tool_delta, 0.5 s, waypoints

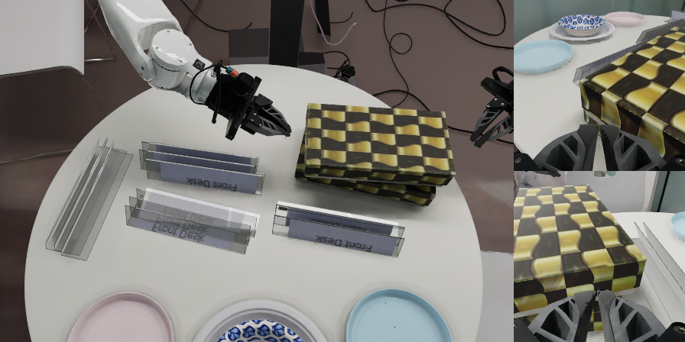R 54 677 479, 85 42 -31, -34 0 -94, 0. L 425 675 457, -70 43 -57, -63 1 77, 0. Camera 803, 0 87 50, 100 0 0

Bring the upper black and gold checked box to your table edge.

R471496527500500500500 L469509525500500500500
